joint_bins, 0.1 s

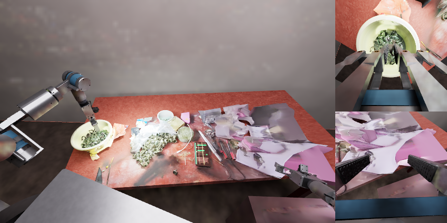R joints 111 -75 -87 -78 19 53 -9, 625 -402 104, 74 1 -68, 2 -100 1, 92. L joints -115 -48 111 -84 -44 93 21, 482 626 143, 7 3 -100, -52 -85 -6, 14. Torso joints 110. Base. Head 21 43. Camera 47 20 855, 69 25 -68, 35 -94 0

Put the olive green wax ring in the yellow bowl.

128 128 128 128 128 128 128 251 130 126 129 139 129 119 134 0 128 128 128 128 128 128
